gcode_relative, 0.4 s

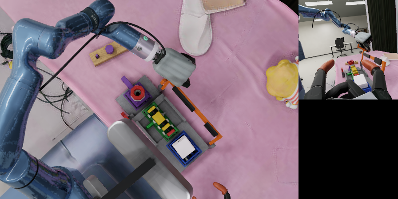R 284 -171 208, 18 97 15, 97 -16 -17, 61, tips 29 91 128, 23 142 141, 4 69 73, -14 77 68, -33 79 67. L 469 134 164, 34 2 -94, 8 -100 1, 30, tips -17 94 117, -3 121 149, 7 71 81, 25 77 72, 45 80 77. Camera 223 -9 1374, 10 11 -99, 74 -67 0

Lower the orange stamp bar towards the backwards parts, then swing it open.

T1 G91 G1 X0.0 Y0.0 Z0.0 A0.0 B0.0 C0.0 S66.2
T2 G91 G1 X1.4 Y-1.2 Z1.3 A-0.4 B-0.1 C0.0 S49.9
